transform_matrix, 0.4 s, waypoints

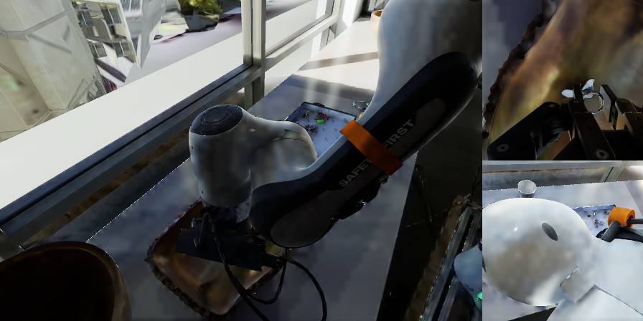R 427 382 56, 0 -2 -100, 88 48 -1, 24. Camera 203 568 574, 54 -53 -66, -72 -69 -4
matrix: -0.482 0.876 -0.005 0.427 0.876 0.482 -0.019 0.382 -0.015 -0.013 -1.000 0.056; gripper: 0.024

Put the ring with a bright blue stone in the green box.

matrix: -0.567 0.823 -0.004 0.483 0.823 0.567 -0.004 0.226 -0.001 -0.005 -1.000 0.083; gripper: 0.000
